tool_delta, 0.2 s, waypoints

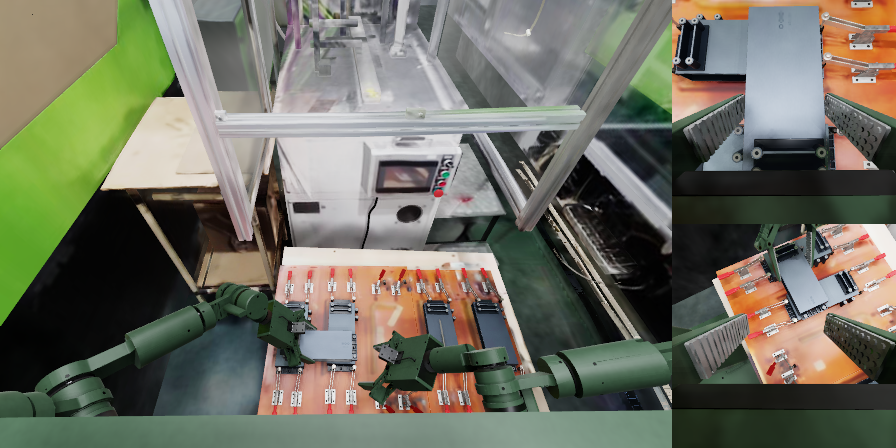R 81 799 248, -45 87 22, 44 0 90, 84. L -66 936 349, 50 87 -1, -1 0 -100, 85. Base. Camera 984, 0 75 66, 100 0 0

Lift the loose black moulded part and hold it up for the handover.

R500500500500500500501 L501499501500500500461 B500500500
